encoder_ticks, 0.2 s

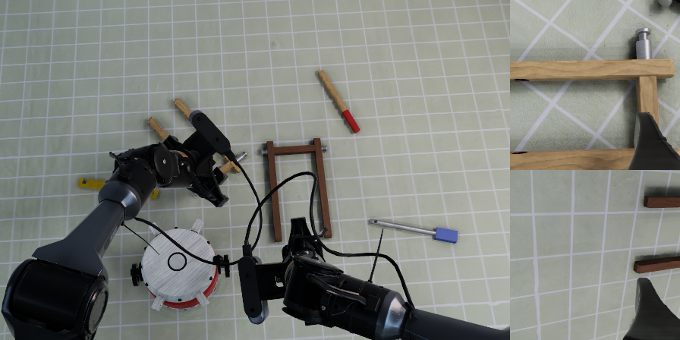R joints 64 90 -71 -23 66 -23, 215 -37 148, 36 -5 -93, 93 10 35, 20. L joints -19 111 -71 -31 33 57, 406 94 48, 29 -40 -87, -80 -60 1, 28. Camera -5 42 1074, 37 -2 -93, -4 -100 0
2780,3070,1242,1788,2804,1787,20,1837,3306,1236,1700,2420,2699,28

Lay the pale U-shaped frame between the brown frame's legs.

2780,3070,1242,1788,2804,1787,19,1836,3309,1240,1703,2398,2690,28
